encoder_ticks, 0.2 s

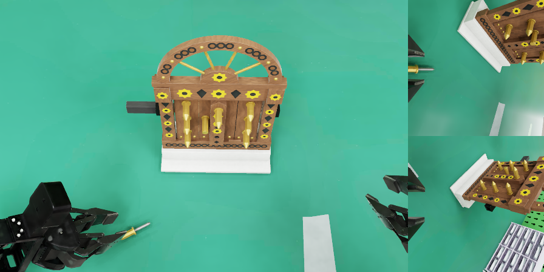R joints -64 -84 95 -133 -63 17 -15, 422 -203 184, 68 45 -57, 65 -73 21, 33. L joints -34 70 -77 -100 48 -2 -21, 412 209 59, 39 -72 -58, -88 -47 -1, 28. Camera 140 55 832, 50 0 -86, 1 -100 0
1324,1092,3134,538,1333,2237,1877,33,1661,2845,1171,916,2590,2024,1811,28

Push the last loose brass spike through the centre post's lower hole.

1324,1092,3134,538,1333,2237,1877,33,1666,2830,1168,939,2585,2008,1803,28
